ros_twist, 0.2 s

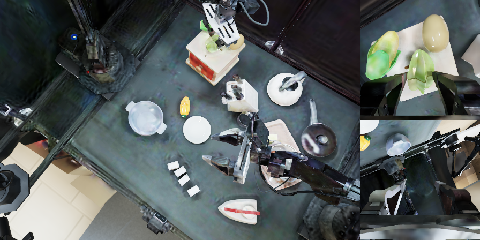R -60 -11 218, -31 90 -31, -90 -17 41, 61. L 255 175 154, 7 -4 -100, -47 -88 0, 40. Camera -189 9 875, 21 14 -97, 58 -82 0

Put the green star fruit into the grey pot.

right_twist: {linear: {x: 0.000, y: 0.000, z: 0.000}, angular: {x: 0.00, y: 0.00, z: 0.00}}
right_gripper: {position: 0.061}
left_twist: {linear: {x: -0.032, y: 0.006, z: 0.159}, angular: {x: -0.01, y: 0.00, z: -0.10}}
left_gripper: {position: 0.000}
